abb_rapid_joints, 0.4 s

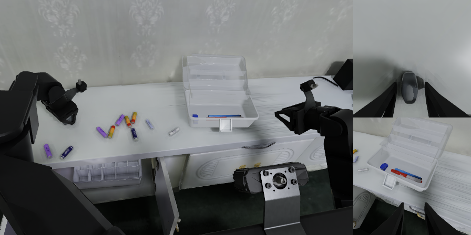R joints -16 38 -9 -129 -51 -4 85, 507 -286 516, 77 28 -57, 34 -94 0, 29. L joints 80 -36 -98 33 79 -52 -56, 705 363 343, 11 -14 -98, -78 -63 0, 40. Torso joints 274. Base. Camera 81 193 1022, 64 -23 -73, -20 -97 12
T_ROB_R: MoveAbsJ [-16.3,37.6,-9.1,-129.3,-50.9,-4.4,85.3], vmax, fine, tool0;
T_ROB_R: g_MoveTo 29.2;
T_ROB_L: MoveAbsJ [80.3,-36.0,-98.2,32.8,78.7,-52.2,-56.2], vmax, fine, tool0;
T_ROB_L: g_MoveTo 39.8;
Set_torso [274.2];
Set_base [0.0,0.0,0.0];

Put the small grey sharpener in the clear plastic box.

T_ROB_R: g_MoveTo 29.9;
T_ROB_L: MoveAbsJ [80.2,-36.0,-98.2,32.6,78.7,-52.2,-56.2], vmax, fine, tool0;
T_ROB_L: g_MoveTo 0.0;
